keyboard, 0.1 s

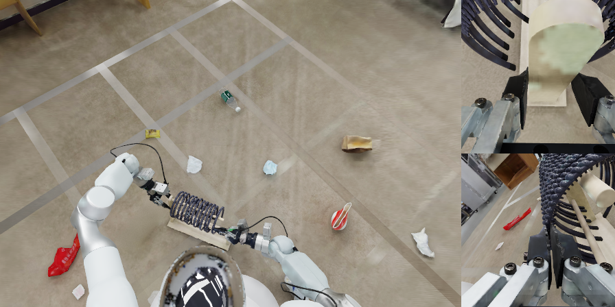R -42 1292 284, -95 15 29, 31 64 70, 4. L -248 1347 407, 55 76 -35, -37 -16 -92, 38. Camera 1510, 2 89 45, 100 -2 0

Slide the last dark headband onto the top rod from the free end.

R> a3 f1 w1 x4 L> x38
